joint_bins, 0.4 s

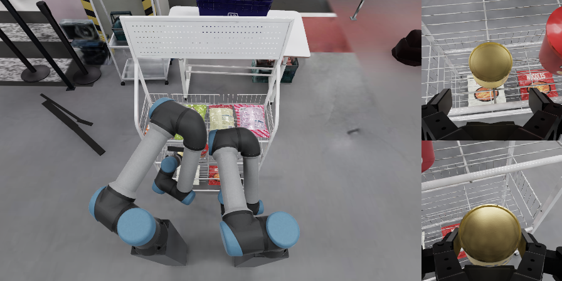R joints -172 6 123 -261 -108 19, 397 -136 -272, 68 -22 -70, -30 -95 1, 59. L joints -210 -17 133 -238 -76 -21, 483 192 -196, 57 -5 -82, -9 -100 0, 85. Camera -150 -9 1033, 53 1 -85, 2 -100 0

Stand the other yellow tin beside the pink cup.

121 118 138 126 136 119 55 128 128 128 128 128 128 255
